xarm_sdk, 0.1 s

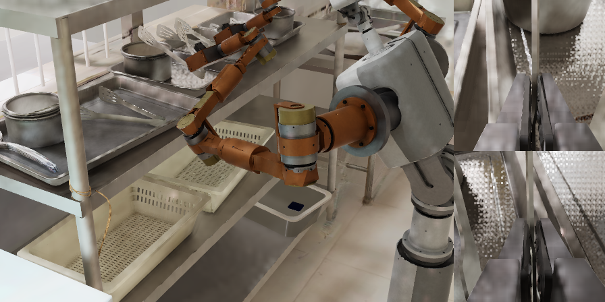R 862 -262 100, 81 -14 -56, -20 -98 -4, 2. L 816 -33 104, 83 -14 -54, -16 -99 1, 2. Base. Camera -274 1499 771, 47 -75 -46, -85 -53 0
right.set_servo_cartesian([862.0, -262.0, 99.8, -175.7, -55.6, -14.9])
right.set_gripper_position(21)
left.set_servo_cartesian([816.0, -32.9, 103.5, 178.4, -57.5, -7.8])
left.set_gripper_position(20)
base.move(0.0, 0.0, 0.0)

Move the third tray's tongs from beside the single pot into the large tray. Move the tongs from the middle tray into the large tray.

right.set_servo_cartesian([834.7, -212.9, 106.2, -173.7, -54.2, -3.1])
right.set_gripper_position(0)
left.set_servo_cartesian([798.4, 15.6, 111.7, 186.1, -57.3, -6.0])
left.set_gripper_position(0)
